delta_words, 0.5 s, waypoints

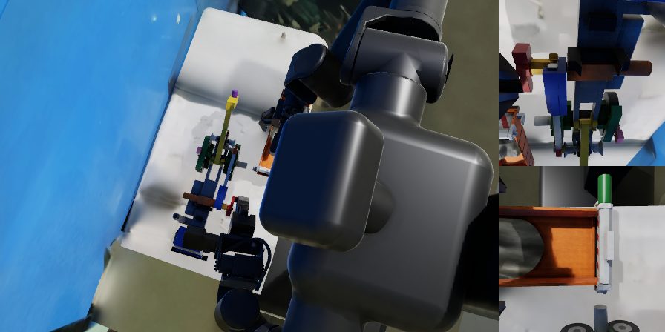R 91 1098 298, -6 98 -17, -95 -1 30, 96. L -18 1099 117, 2 71 71, 21 -69 69, 14. Camera 1150, 0 98 19, 100 0 0

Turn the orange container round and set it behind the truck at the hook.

R down 41 near 6 tipaway 0 open 1 L right 0 close 14
